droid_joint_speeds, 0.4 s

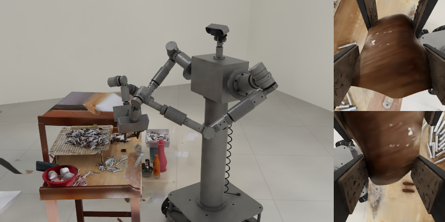R joints 148 -104 -84 -74 29 110 -32, 567 -56 126, 6 33 -94, 93 -37 -7, 44. L joints 25 108 -80 -63 -53 94 50, 583 -9 135, -13 -55 -83, -98 21 2, 60. Torso joints 167. Base. Camera 1248 1481 872, -48 -81 -34, -86 51 0

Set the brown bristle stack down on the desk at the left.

[0.00, 0.00, 0.00, 0.00, 0.00, 0.00, -0.01, 0.16, 0.00, 0.00, 0.00, 0.00, 0.00, 0.00, 0.00, 0.31, 0.000, 0.000, 0.000, 0.000]
